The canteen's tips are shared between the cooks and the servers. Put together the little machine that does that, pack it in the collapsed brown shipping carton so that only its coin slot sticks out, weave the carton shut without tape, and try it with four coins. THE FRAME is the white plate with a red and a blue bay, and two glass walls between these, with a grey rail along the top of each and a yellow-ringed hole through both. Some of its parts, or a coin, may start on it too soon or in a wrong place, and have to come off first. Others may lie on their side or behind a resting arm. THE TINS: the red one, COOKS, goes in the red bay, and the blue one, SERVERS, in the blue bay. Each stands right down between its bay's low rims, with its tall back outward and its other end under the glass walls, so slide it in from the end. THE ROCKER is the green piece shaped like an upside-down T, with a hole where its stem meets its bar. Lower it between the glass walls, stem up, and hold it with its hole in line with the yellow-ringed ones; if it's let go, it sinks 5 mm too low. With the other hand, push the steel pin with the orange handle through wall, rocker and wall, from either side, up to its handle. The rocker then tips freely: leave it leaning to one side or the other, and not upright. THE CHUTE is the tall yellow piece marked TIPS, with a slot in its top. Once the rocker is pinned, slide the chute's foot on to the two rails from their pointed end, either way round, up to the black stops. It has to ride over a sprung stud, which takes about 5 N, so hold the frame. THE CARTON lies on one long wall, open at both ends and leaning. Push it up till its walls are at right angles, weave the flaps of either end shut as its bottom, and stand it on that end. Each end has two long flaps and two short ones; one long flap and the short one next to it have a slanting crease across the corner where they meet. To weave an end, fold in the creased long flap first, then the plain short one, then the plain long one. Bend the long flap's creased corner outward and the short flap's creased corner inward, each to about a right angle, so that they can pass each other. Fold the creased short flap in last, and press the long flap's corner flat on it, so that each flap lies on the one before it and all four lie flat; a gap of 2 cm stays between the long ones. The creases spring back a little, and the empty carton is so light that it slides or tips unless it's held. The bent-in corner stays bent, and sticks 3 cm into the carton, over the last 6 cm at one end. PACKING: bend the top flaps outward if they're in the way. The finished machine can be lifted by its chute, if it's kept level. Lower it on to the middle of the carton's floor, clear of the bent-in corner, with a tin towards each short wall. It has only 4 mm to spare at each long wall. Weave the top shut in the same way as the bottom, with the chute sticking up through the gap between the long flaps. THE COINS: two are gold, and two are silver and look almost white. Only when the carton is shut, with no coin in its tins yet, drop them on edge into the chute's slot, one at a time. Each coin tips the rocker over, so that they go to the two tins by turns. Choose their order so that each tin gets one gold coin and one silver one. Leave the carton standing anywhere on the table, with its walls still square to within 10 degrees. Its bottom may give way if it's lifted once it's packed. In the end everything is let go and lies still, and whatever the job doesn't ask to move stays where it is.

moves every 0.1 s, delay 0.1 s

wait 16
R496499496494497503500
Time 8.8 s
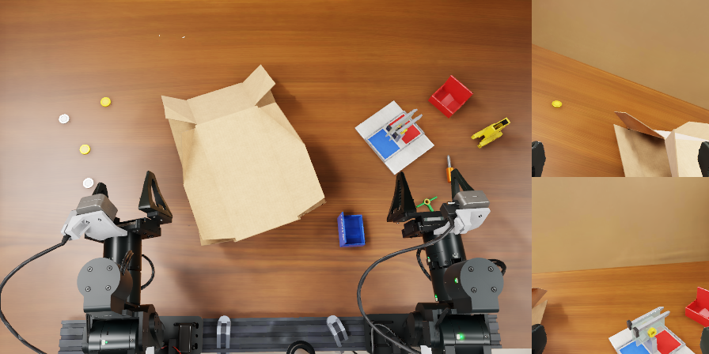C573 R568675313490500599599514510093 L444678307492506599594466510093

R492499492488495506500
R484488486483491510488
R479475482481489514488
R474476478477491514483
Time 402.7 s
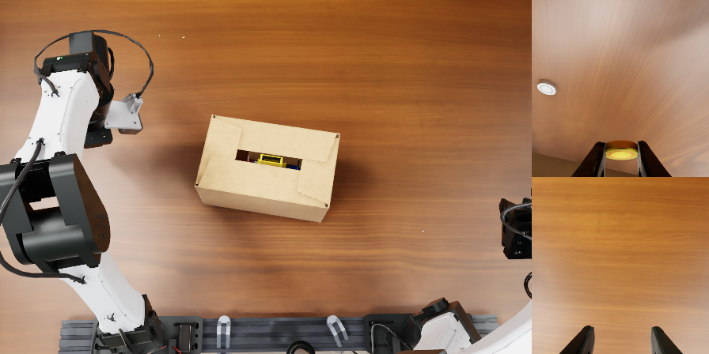C573 R604680301497564577600501503035 L413702337457590496531511406021

L561457482540482501500
L560459482542481498500
L558464481542481492500
L557467481541481487500
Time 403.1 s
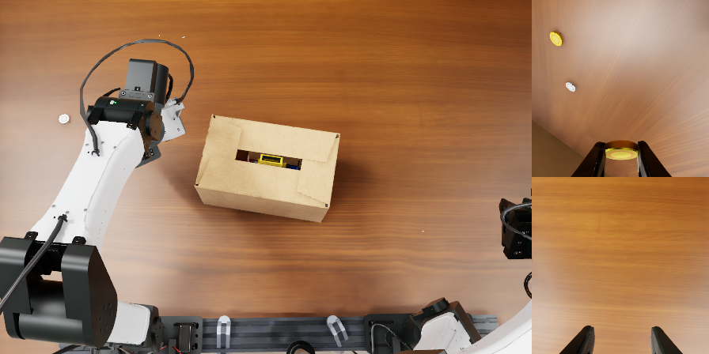C573 R604680301497564577600501503035 L435692331455586524538543418021

L555467482541482481500
L555466483540484477500
L554467483537485472500
L553468483534485469500
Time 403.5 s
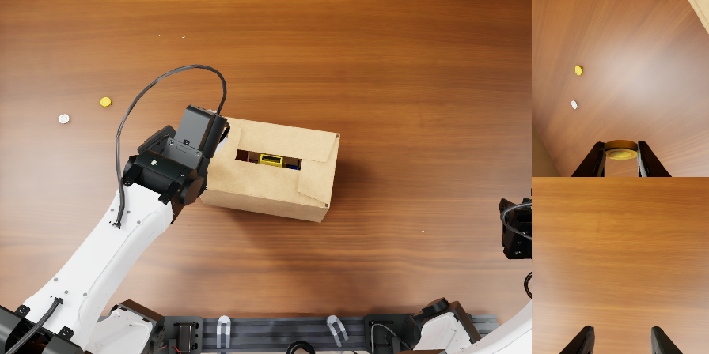C573 R604680301497564577600501503035 L460684323468576556556563446021

L551471483531486465500
L549473483528487462500
L547476483524487460500
L547479483520488458500
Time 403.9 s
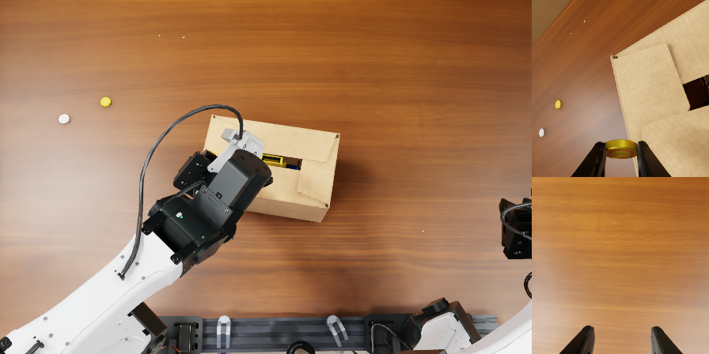C573 R604680301497564577600501503035 L481678318489564576579552467021

L543483484516488459500
L538486485513489460500
L528490490511489466500
L521495493508491472500
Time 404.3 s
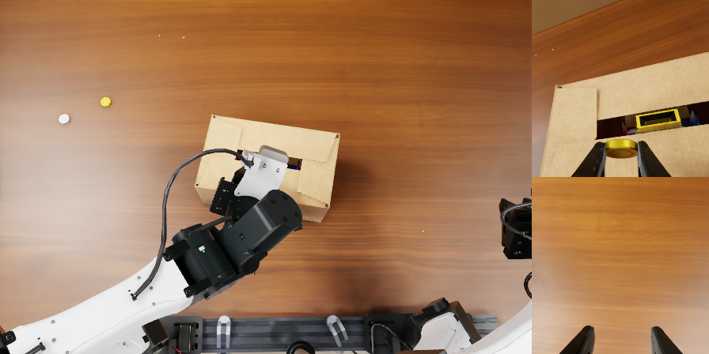C573 R604680301497564577600501503035 L498675313509552585595520477021

L509506501505492482500
L503516507503494490500
L498513506502495496500
L496505503501497499500
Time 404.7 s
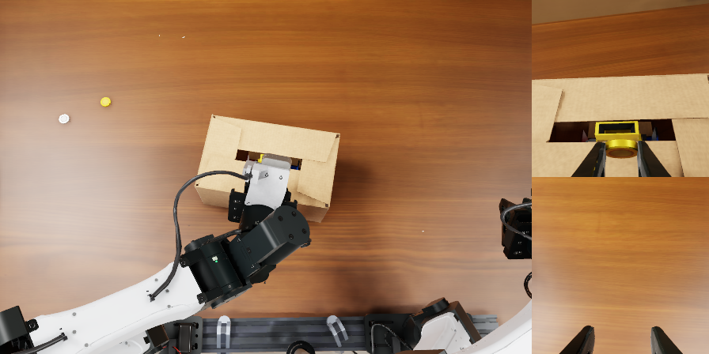C573 R604680301497564577600501503035 L504679312515545588598503482021

L495496503502497498500
L495493503502497497500
L495493503502497498500
L495494502502497498500
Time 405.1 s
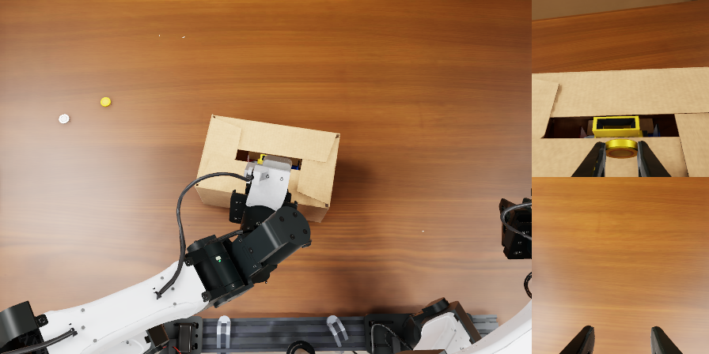C573 R604680301497564577600501503035 L504681313515546588598503482021

L496493502502497498500
L496494502502497498500
L496493502502497498500
L496493502502497498500
L496493502502497498500
L496493502502497498500
L496493502502497498500
L497494513502497498500
L499495521502498498500
L501497519
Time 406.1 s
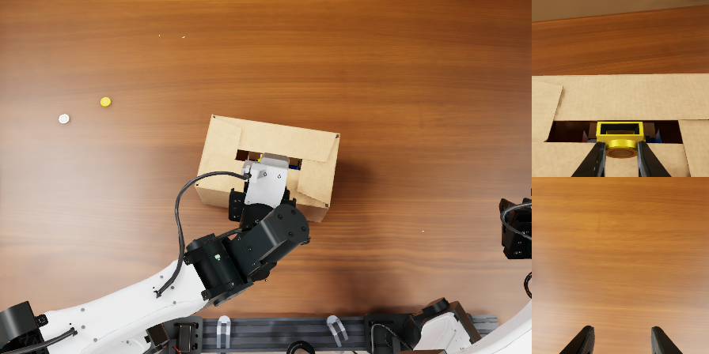C573 R604680301497564577600501503035 L503680315513544589599501485021

L505504513
L508505510500503500500
L507507509500503501500
L505509505499503502500
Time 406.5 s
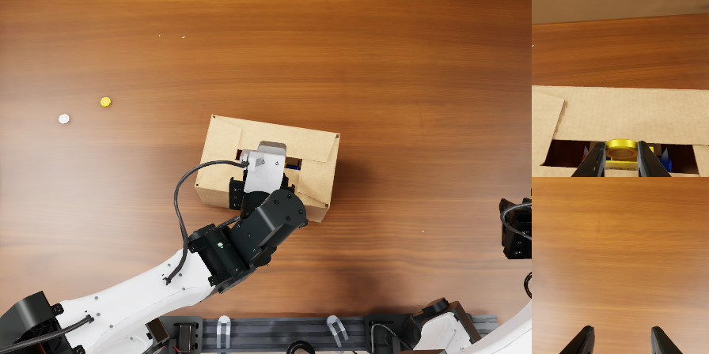C573 R604680301497564577600501503035 L503682319512543590599500487021

L503510502499503502500
L502511500499503502500
L501513499499502502500
L501513499499502502500
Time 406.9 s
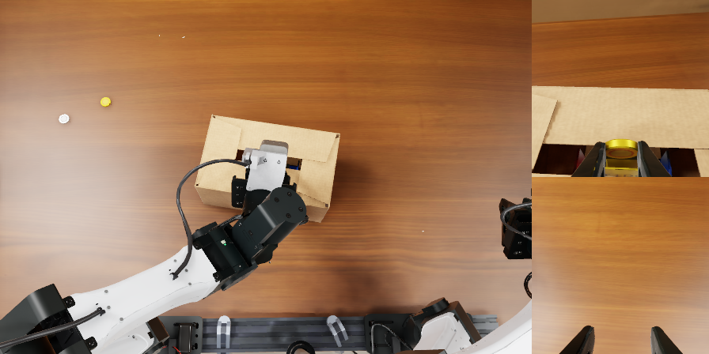C573 R604680301497564577600501503035 L504684320512543590599499486021

L501512499499502502500
L501509499499502502500
L501506500
L501504500
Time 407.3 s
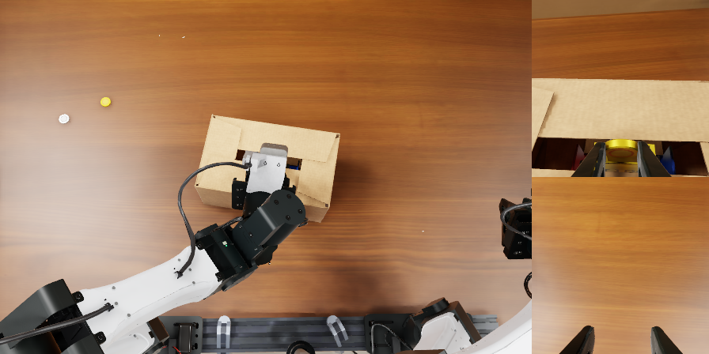C573 R604680301497564577600501503035 L504686320512543590599500486021

L501503500
L501503500
L501503500
L501503500
L501503500
L501503499
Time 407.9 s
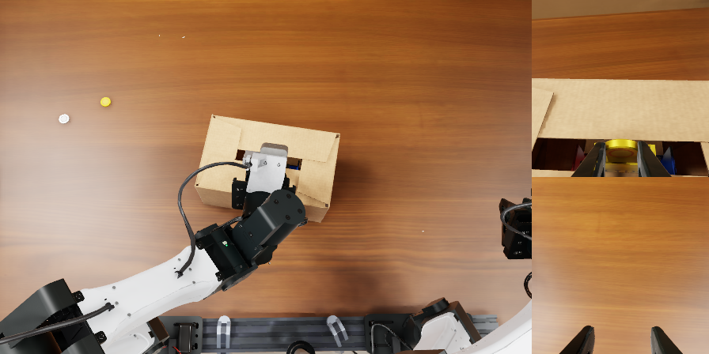C573 R604680301497564577600501503035 L504686320513543589599500486021

L501502499
hold
hold
hold
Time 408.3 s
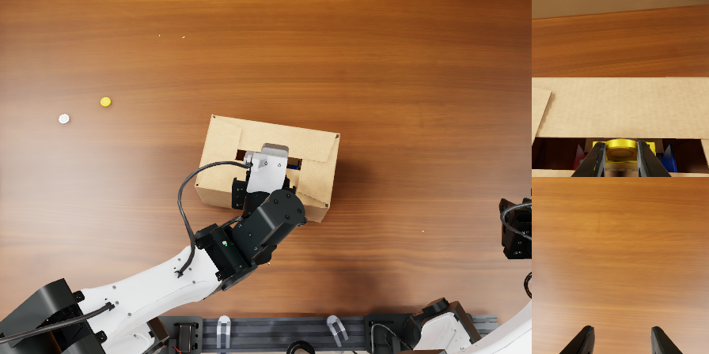C573 R604680301497564577600501503035 L504687320513543589599501485021

L501501500499500500514
L501501500500500500512
L501500500500500500506
hold
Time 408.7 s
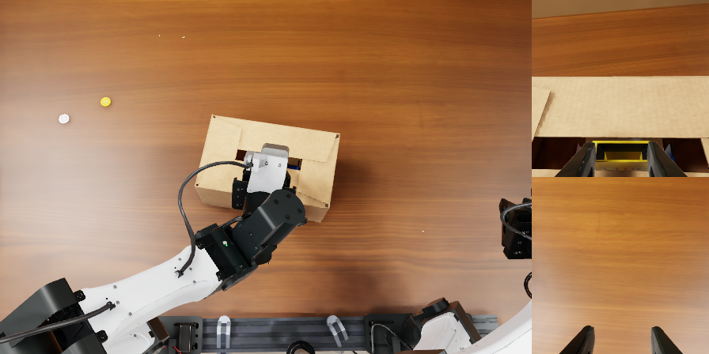C573 R604680301497564577600501503035 L504687320513544589599501485033

hold
hold
L502473498502500497500
L503447496504500493500
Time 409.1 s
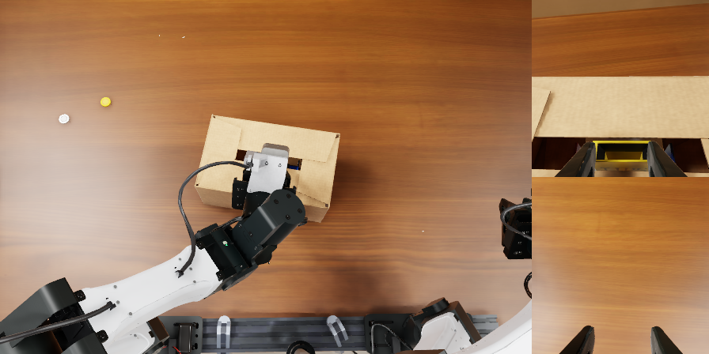C573 R604680301497564577600501503035 L504687320513544589599501485033

L501439495504500494500
L501437497506499493500
L492456502503499502500
L483469507500499509500
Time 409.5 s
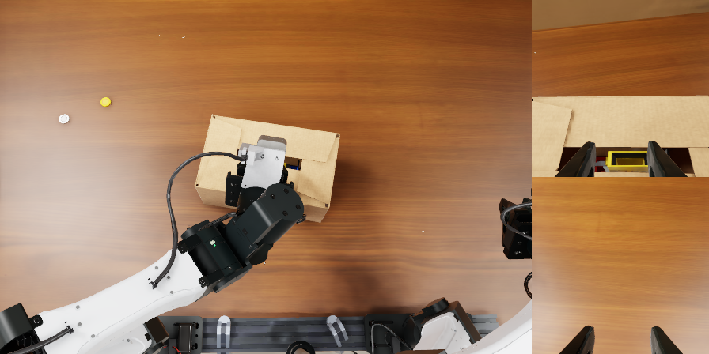C573 R604680301497564577600501503035 L502676319513545588599503484033

L474479517497500520500
L467484525495501527500
L462486529492504532504
L459490529488506535500
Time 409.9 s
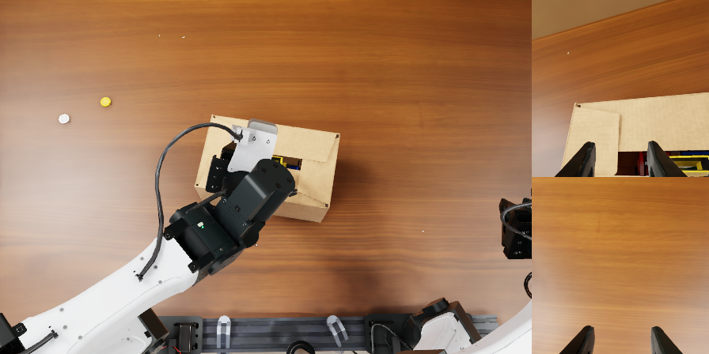C573 R604680301497564577600501503035 L491673323498553585596526486034

L456493529485508535500
L456495529483509534500
L455500529480511533505
L454502529477513532505
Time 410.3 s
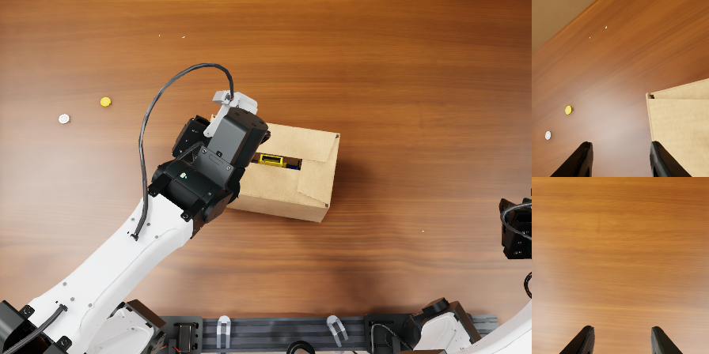C573 R604680301497564577600501503035 L474675332477566572579556474037

L453503529474515529500
L452504529472516526500
L452504531471518522500
L453503533470519520500
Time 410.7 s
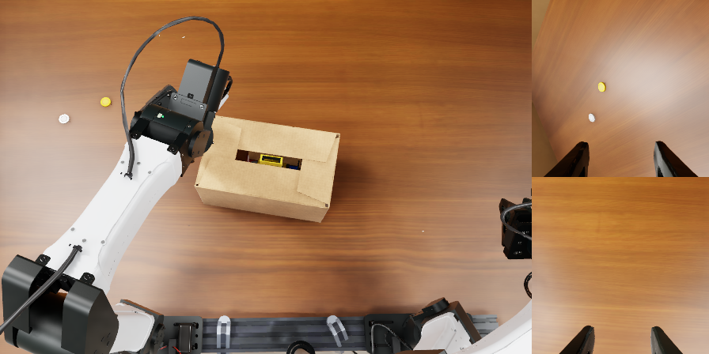C573 R604680301497564577600501503035 L455680341461576551556564448041

L453504534469521516506
L452505535468522513506
L451509535467523509500
L451512535468524506500
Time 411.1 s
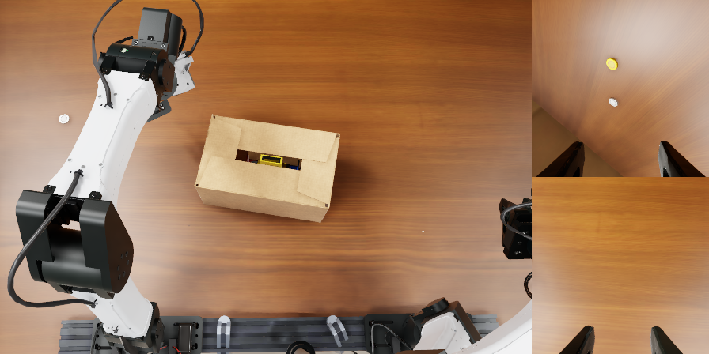C573 R604680301497564577600501503035 L437684350453584526536546419046

L454517534469525502500
L455519532470526499500
L465520529476523498500
L473520525482519497500
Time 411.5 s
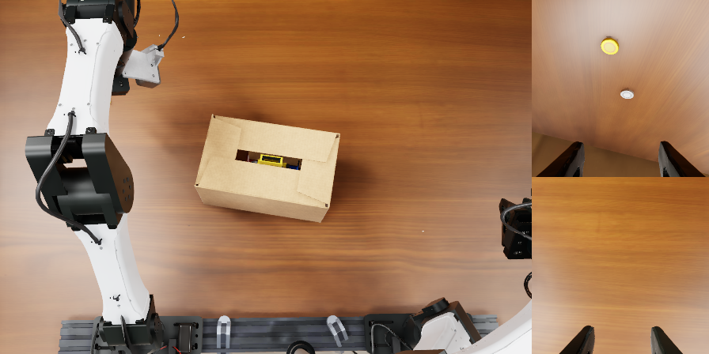C573 R604680301497564577600501503035 L422690359454589505520516403046

L487524519490514498500
L496528517496509498500
L501518510499505499500
L502511503498503499500
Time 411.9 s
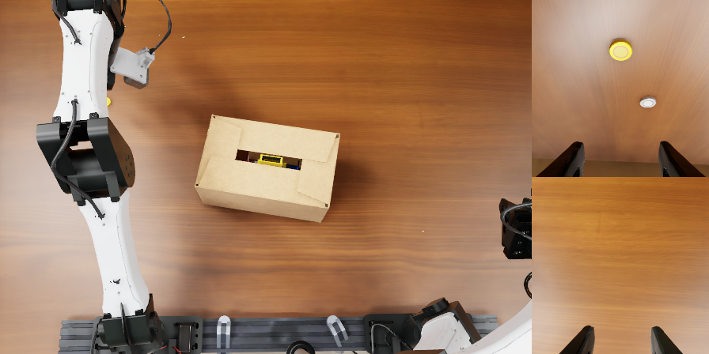C573 R604680301497564577600501503035 L414699366455589499505501400046

L502506500
L502506500
L502506500
L502506500
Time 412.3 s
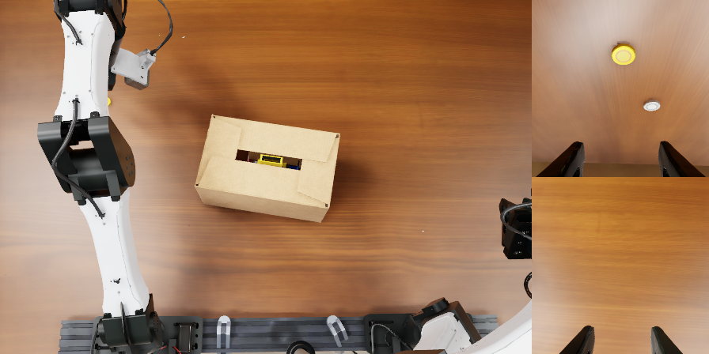C573 R604680301497564577600501503035 L414700367455590499503500400046

L502506500
L502506500
L502505500
L502506500
L502505500
L502504500
L502504500
L502504500
L502504500
L502504500
L502504500
L502504500
L502504500
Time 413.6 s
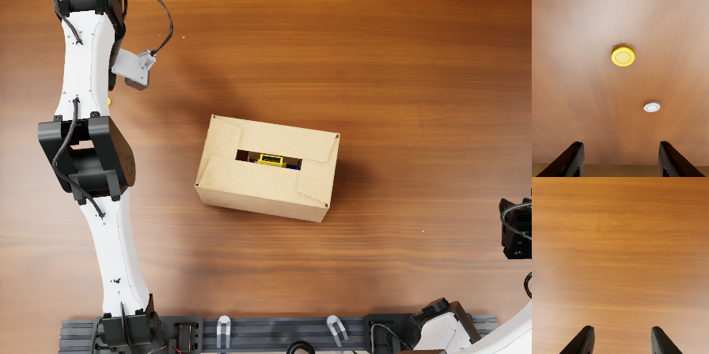C573 R604680301497564577600501503035 L414701367456590499503500400046

L501502500
hold
hold
L500516500
L500529500
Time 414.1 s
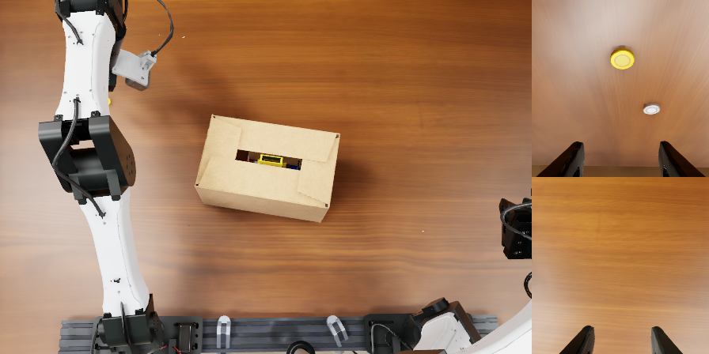C573 R604680301497564577600501503035 L414702367456590499503500400046

L500526496
L499517496
L499513500
L498512499
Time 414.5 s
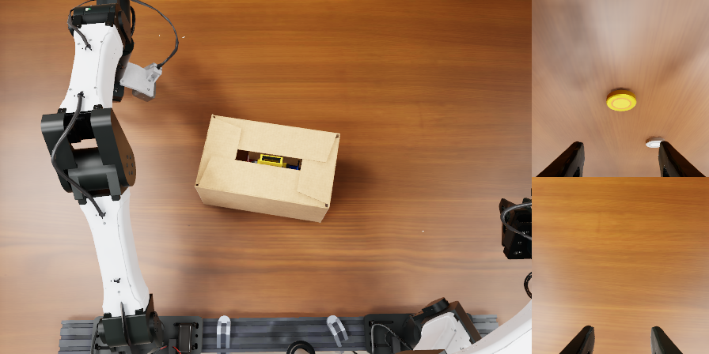C573 R604680301497564577600501503035 L415714367456590497502498400046

L498507499
L498505499
L498503500
L498504500
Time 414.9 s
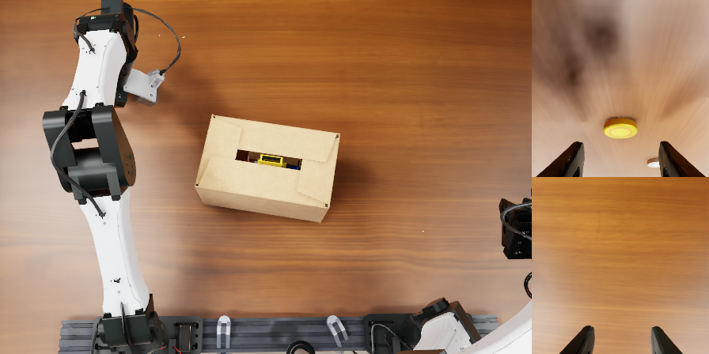C573 R604680301497564577600501503035 L415719367456590497502498400046

L498504499
L498505499
L498506499
L498506499
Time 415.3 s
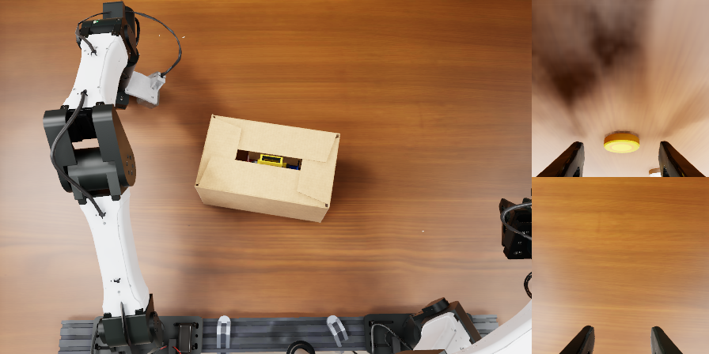C573 R604680301497564577600501503035 L415721367456590498502499400046

L498503499
L498502498
L498501499
L498501499
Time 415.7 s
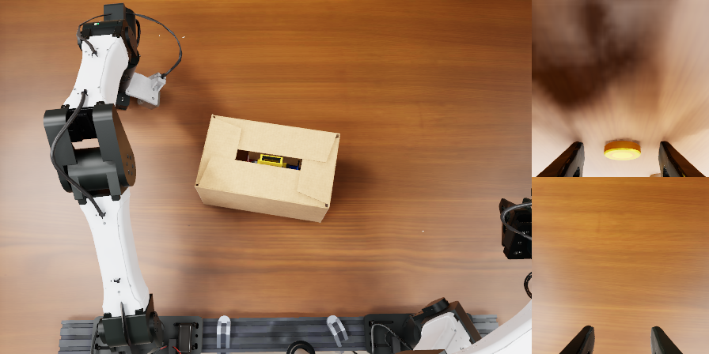C573 R604680301497564577600501503035 L415722367456590498502499400046

L498501499
L498501499
L498501499
L498501499
L498501499
L498501499
L498501499
L498501499
L498501499
L498501499500499500495
L498501499500499500495
L499501499500499499492
L500501499500499499492
L500501499500500500492
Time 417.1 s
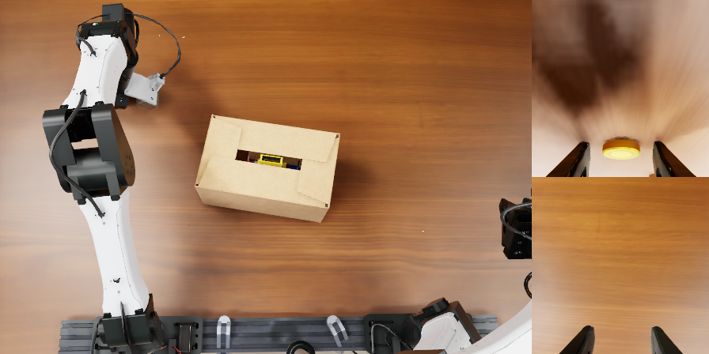C573 R604680301497564577600501503035 L414722367456590498503499400037

L500500500500500500492
L500500499500500500492
L501500500500500500492
L501500500500500500492
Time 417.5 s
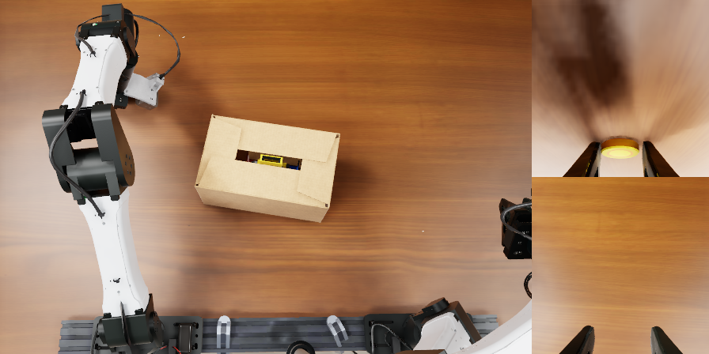C573 R604680301497564577600501503035 L414722366456590498503499400025

L502500500500500499492
L501500500500500499492
L501500500500500499495
L502500500500500499495
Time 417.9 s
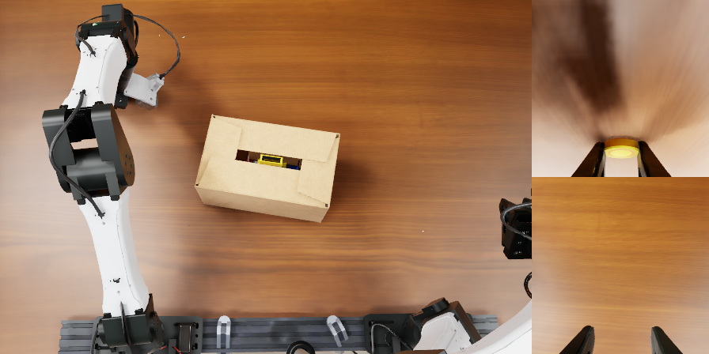C573 R604680301497564577600501503035 L414722366455589498503499400021

L501471506504500500506
L500442511508500500500
L504432507509498500500
L507432503511497501500
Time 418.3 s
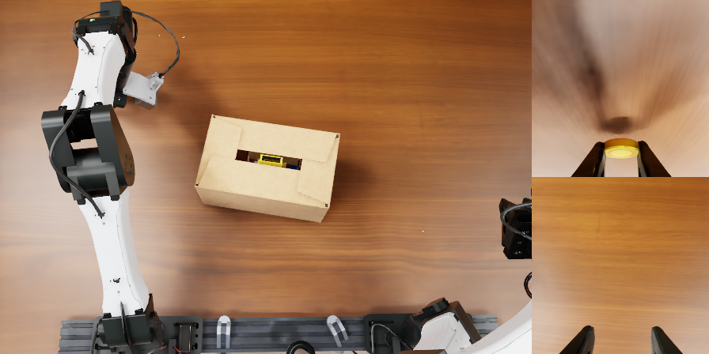C573 R604680301497564577600501503035 L414718366457590496503497400021

L519437493518492502500
L530439489525488502500
L544440478531484501500
L555442473535481501500
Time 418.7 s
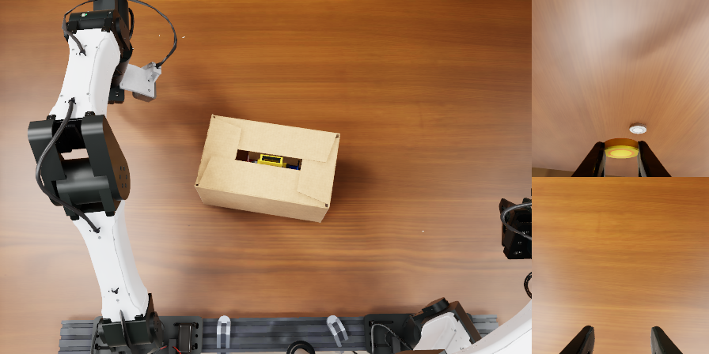C573 R604680301497564577600501503035 L418705362456590505510510401021

L558448469536478498500
L555454468537476496500
L552460467538476492500
L551464466539476489500
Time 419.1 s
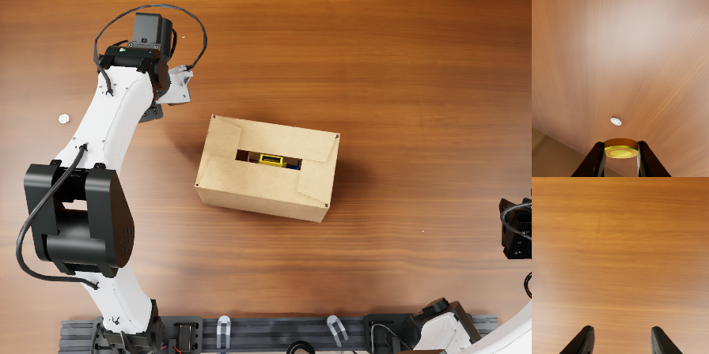C573 R604680301497564577600501503035 L438694351456585527525541412021

L551464466539478484500
L551463467538479481500
L550463467537480476500
L550464468536482473500
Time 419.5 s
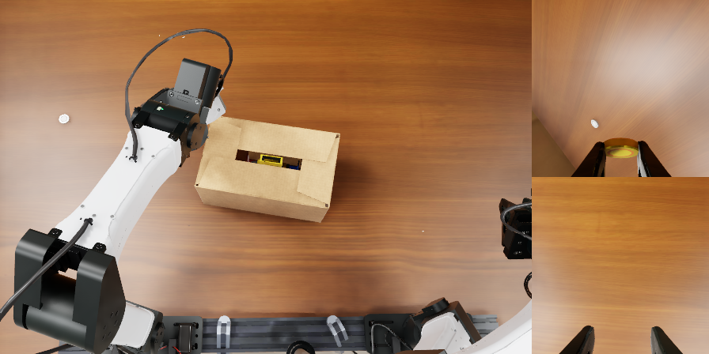C573 R604680301497564577600501503035 L457687340462578550545562436021

L548466468534483469500
L547467468531485467500
L546470468528486464500
L545472469526487462500
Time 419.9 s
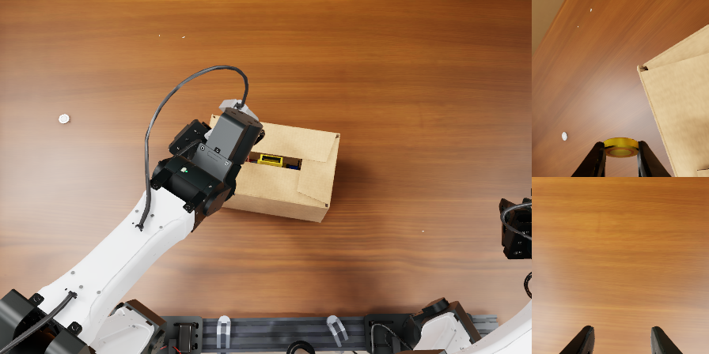C573 R604680301497564577600501503035 L475681329478568570569561461021

L543476469522488459500
L542479469519489458500
L538483471515490459500
L534485473512491461500
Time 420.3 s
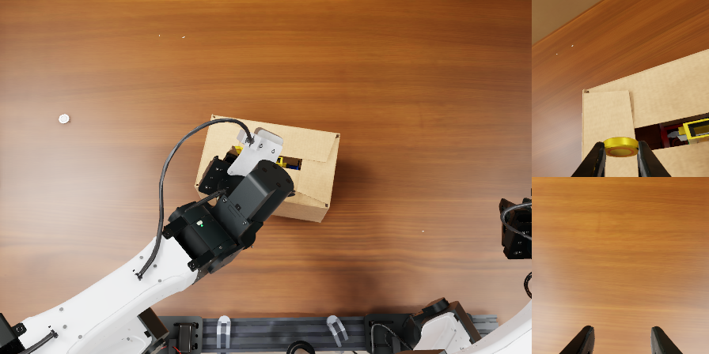C573 R604680301497564577600501503035 L490677320497558581588540474021

L525490480510492467500
L519493486508493472500
L508502496506494482500
L503510503504495489500
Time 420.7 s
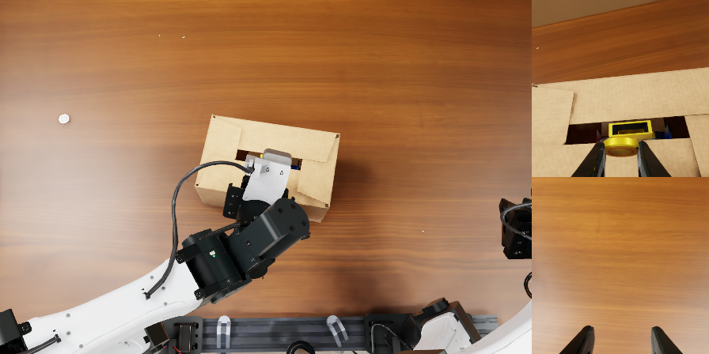C573 R604680301497564577600501503035 L502677313513548587598508481021

L499508504502496495500
L498504501501497498500
L497495500502498497500
L497492500502498497500
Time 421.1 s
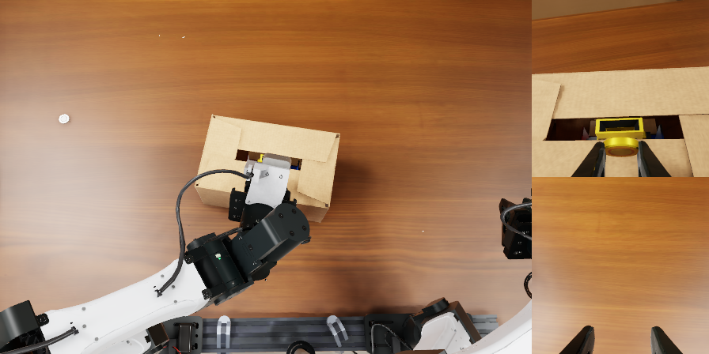C573 R604680301497564577600501503035 L504681313514546588598504482021

L497493500502498497500
L498492501502498497500
L497492500502498497500
L497492500502498497500
L498492500502498497500
L498492500502498497500
L497492501502498497500
L497492501502498497500
L498492500502498497500
L498492500502498497500
L498492500502498497500
L500492511502498497500
L501492519502497497500
L502493518502498498500
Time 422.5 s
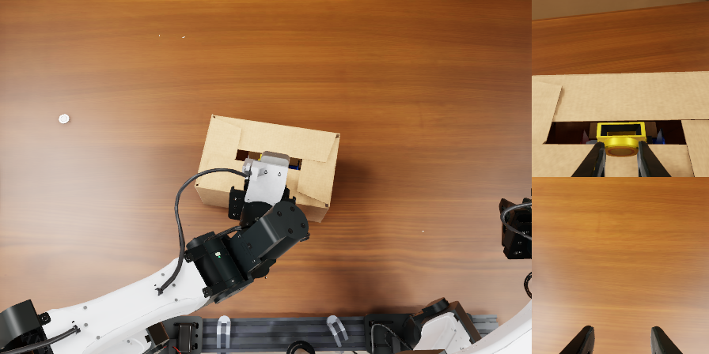C573 R604680301497564577600501503035 L503682315513546588599502484021

L505494513
L506493510503500497500
L505496508502500498500
L503498505
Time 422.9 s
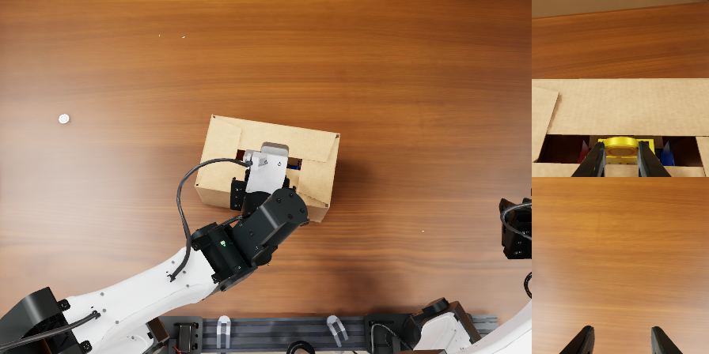C573 R604680301497564577600501503035 L503685319512546588599502485021

L502498503
L501500502
L499504500
L499505500
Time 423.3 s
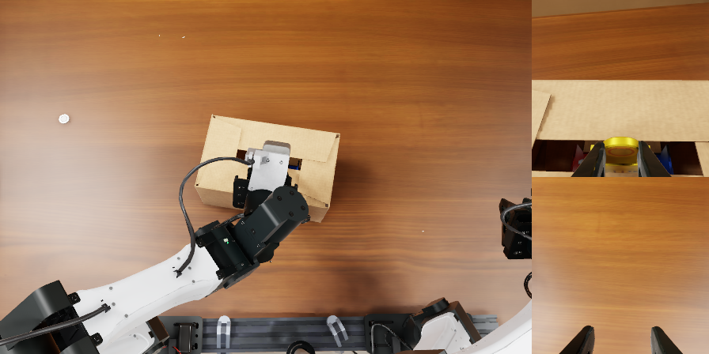C573 R604680301497564577600501503035 L504686320513545588599501485021

L499503500
hold
L498500499
L498500499
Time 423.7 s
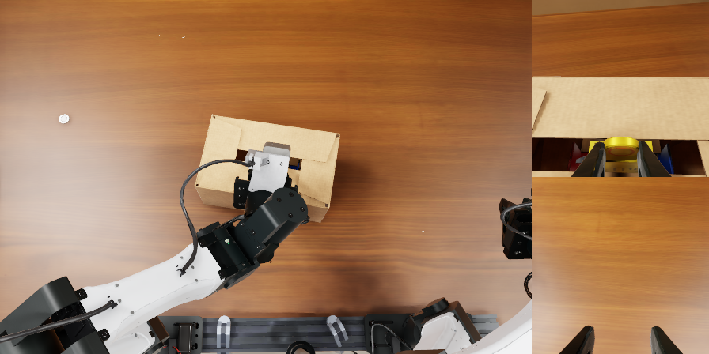C573 R604680301497564577600501503035 L505687321513545589599500485021

L498500499
L498500499
L498500499
L498500499
L498500499
L498500499
L498500499
L498500499
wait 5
L500500500501500500514
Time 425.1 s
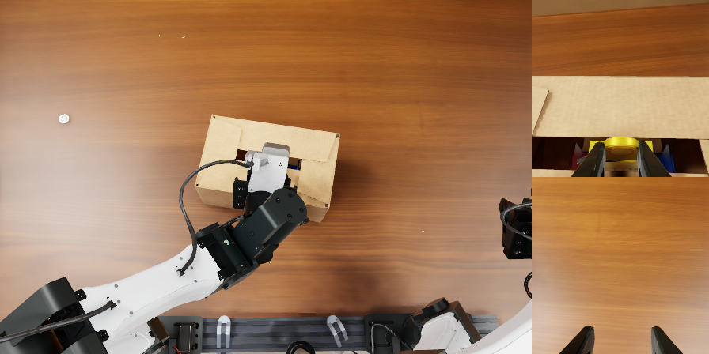C573 R604680301497564577600501503035 L504687320513544589599500485021

L500499500501500500512
L500499500500500500506
L502499500
L502499500
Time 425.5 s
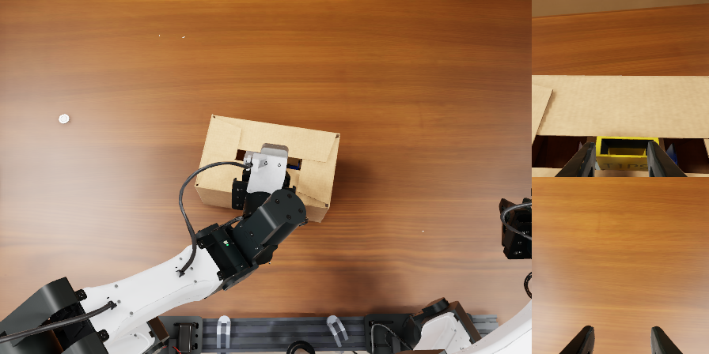C573 R604680301497564577600501503035 L504687320512544589599501486033

L502499500
L504472498502501496500
L505445496504501493500
L504438497505500493500
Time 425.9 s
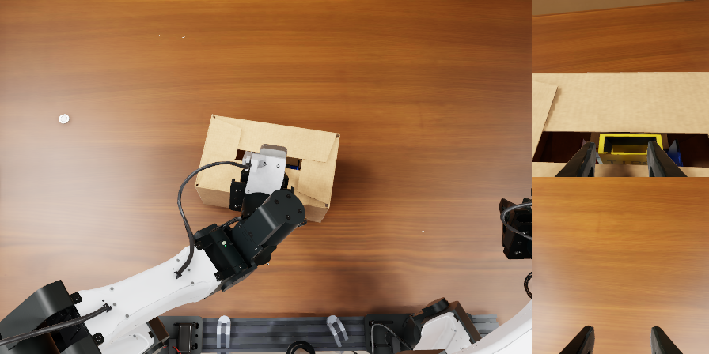C573 R604680301497564577600501503035 L503687320511545589599503486033

L505433500507500491500
L494451504504499499500
L485464508501499506500
L472469516499499515500
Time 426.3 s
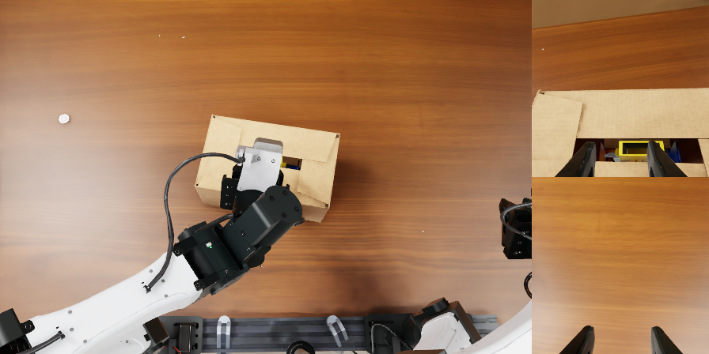C573 R604680301497564577600501503035 L499676317509547588599507486033

L461469522497499521500
L454476526493501527504
L452485529489503531500
L449492529484504532505
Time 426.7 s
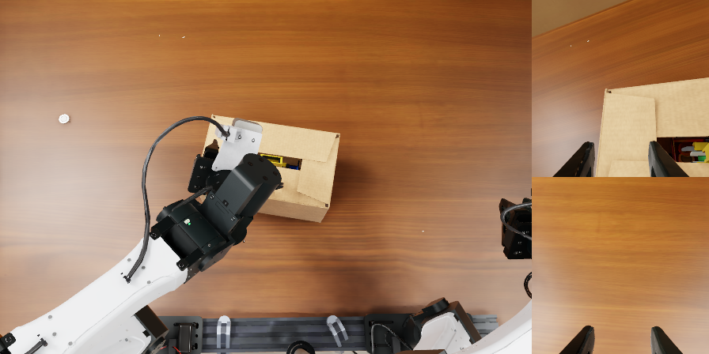C573 R604680301497564577600501503035 L482674323489557582593534488035

L447498529480506532500
L445498529477507529500
L443498530475509527500
L442499531473511523500
